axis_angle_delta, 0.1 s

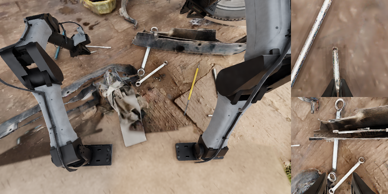R 495 -169 281, 44 31 -84, -15 -90 -41, 29. L 535 304 24, 20 -53 -82, -95 -30 -4, 7. Camera 55 1 598, 33 -3 -94, -3 -100 2

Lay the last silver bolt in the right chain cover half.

right position: 0.2 0.8 -0.5; rotation: 0.38 0.12 0.92 2.7; gripper: 3.0
left position: -0.2 -0.9 6.4; rotation: -0.69 -0.65 0.32 3.4; gripper: 0.0
